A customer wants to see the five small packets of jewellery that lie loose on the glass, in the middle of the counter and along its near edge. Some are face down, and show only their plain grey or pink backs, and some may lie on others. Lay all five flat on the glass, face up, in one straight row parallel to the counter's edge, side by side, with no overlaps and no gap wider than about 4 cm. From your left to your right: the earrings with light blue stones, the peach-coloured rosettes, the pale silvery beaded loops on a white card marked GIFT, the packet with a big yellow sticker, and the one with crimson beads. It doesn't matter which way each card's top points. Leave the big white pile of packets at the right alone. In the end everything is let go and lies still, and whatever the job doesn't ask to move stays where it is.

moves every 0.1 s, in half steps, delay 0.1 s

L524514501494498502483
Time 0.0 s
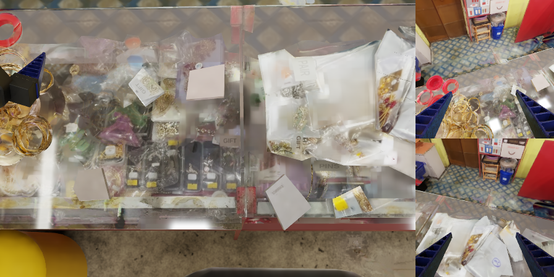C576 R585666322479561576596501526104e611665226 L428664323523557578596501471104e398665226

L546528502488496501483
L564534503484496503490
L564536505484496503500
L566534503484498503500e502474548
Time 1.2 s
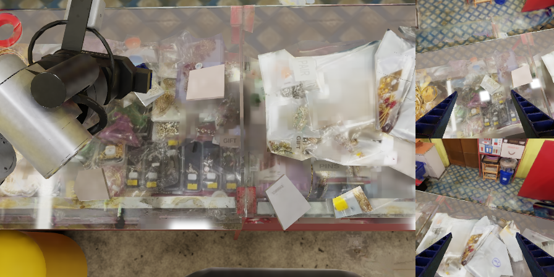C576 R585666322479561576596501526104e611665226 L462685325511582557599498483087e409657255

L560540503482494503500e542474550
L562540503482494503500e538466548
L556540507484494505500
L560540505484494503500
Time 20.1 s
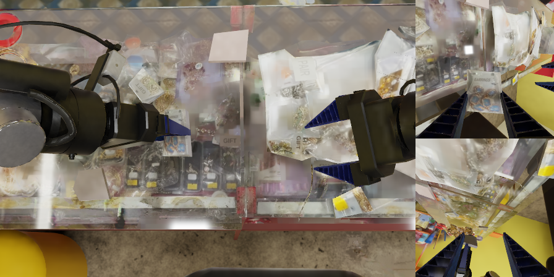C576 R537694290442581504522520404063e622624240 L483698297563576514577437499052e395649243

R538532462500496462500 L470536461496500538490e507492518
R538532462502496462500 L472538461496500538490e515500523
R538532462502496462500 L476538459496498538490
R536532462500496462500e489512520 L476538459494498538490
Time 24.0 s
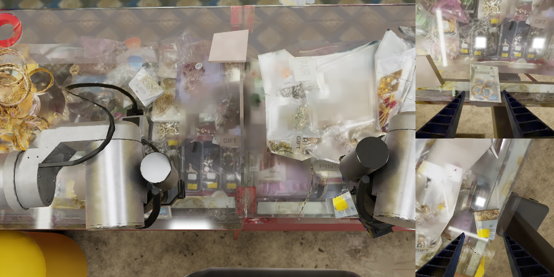C576 R556715274508600504533501406063e614630253 L471717276500600509600500507063e407641262

R502532496
R500522498
R500518498
R500514498
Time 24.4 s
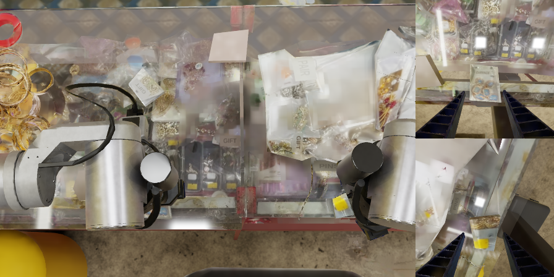C576 R557721274508600503533500406063e614633252 L471717276500600509600500507063e407641262

R500510498
R498506498500500500461
R498502500500500500461
R500502502500502502474
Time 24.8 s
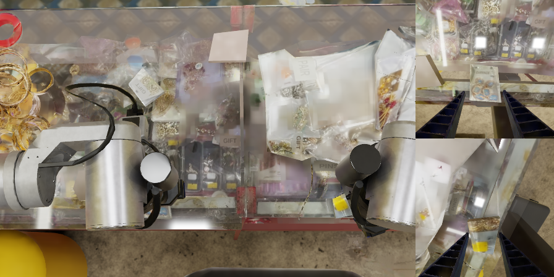C576 R557723273508600503533500406045e614634252 L471717276500600509600500507063e407641262

R500502502500502502486
R500502500502502500486
R500502500502500500486
R500492500
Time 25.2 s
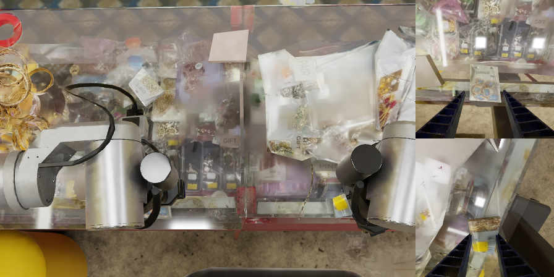C576 R557723274508600503533501405039e614634252 L471717276500600509600500507063e407641262

R500482498
R498464500
R498454502
R498470504
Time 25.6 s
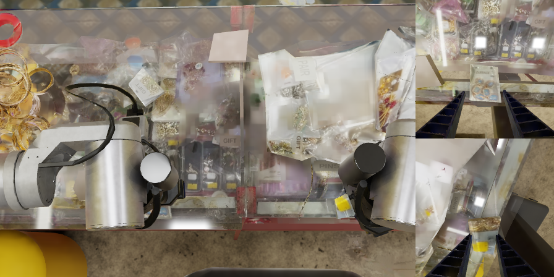C576 R557718273508600503533500406039e614632252 L471717276500600509600500507063e407641262

R498490502
hold
hold
R478486503500508500490
R456476506500516500490
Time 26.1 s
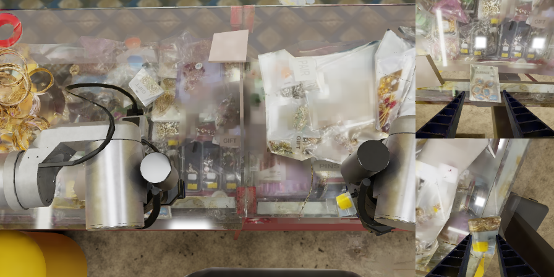C576 R556715273508600503531500405039e614630253 L471717276500600509600500507063e407641262

R435482511500516502490
R431492513500518500490
R433496511500518500490
R434504509500518500490
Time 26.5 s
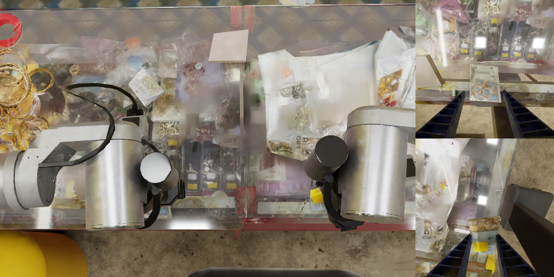C576 R544713275508600502519500402039e605634261 L471717276500600509600500507063e407641262

R434512509500520500490
R446514509500514500490
R460522508500512500490
R468532507500514500490
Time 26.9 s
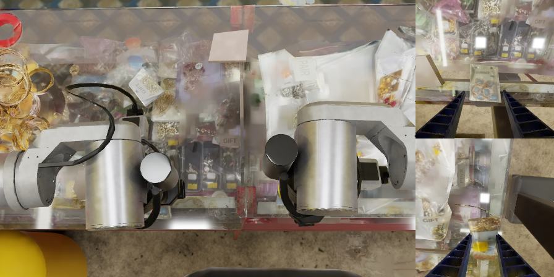C576 R531715277508600501507500400039e594639268 L471717276500600509600500507063e407641262

R480534501500508500490
R494530500e492502504
R500524498e498496502
R504518500
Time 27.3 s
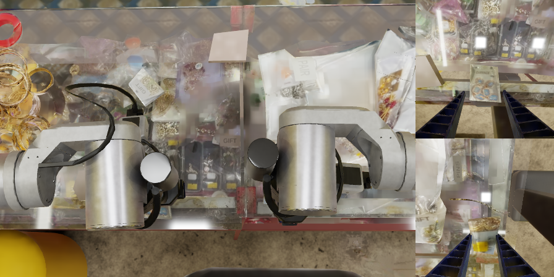C576 R528721277508600500503500400039e590642269 L471717276500600509600500507063e407641262

R502510500
R500504500
R500502500500500500514
R500502500500500500513
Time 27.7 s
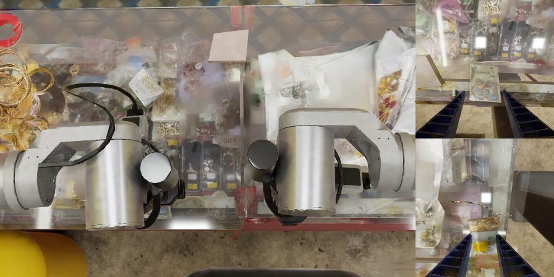C576 R528722277509600501502500400040e590642269 L471717276500600509600500507063e407641262

R500502500500500500510
hold
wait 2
R500490500
R500482500
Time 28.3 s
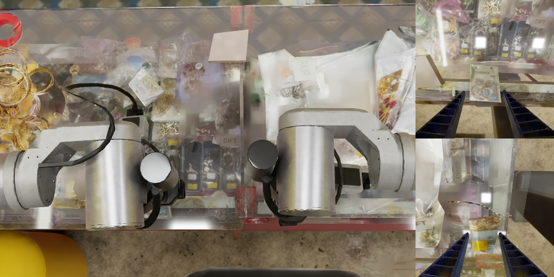C576 R528722277509600500502500400050e590642269 L471717276500600509600500507063e407641262

R500470502
R500462502
R498474502
R498490502
